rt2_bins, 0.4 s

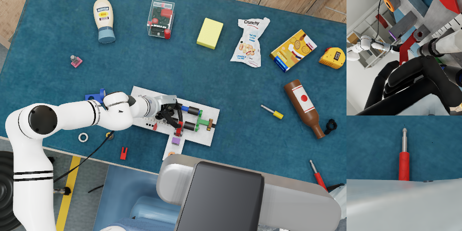R 262 -503 10, 43 28 -86, 55 -84 0, 15, tips -30 85 132, -34 115 131, -30 80 72, -46 83 67, -64 89 60. L 372 14 89, -37 -89 -27, 67 -5 -74, 16, tips 33 84 132, 38 117 130, 32 81 71, 49 85 65, 65 90 57. Camera 194 1 1125, 19 4 -98, 20 -98 0

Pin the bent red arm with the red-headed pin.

0 128 128 137 128 128 128 255 128 128 128 128 128 128 128 128 128 128 128 128 128 128 128 128 128 128 128 128 128 255 128 128 128 128 128 128 128 128 128 128 128 128 128 128 128
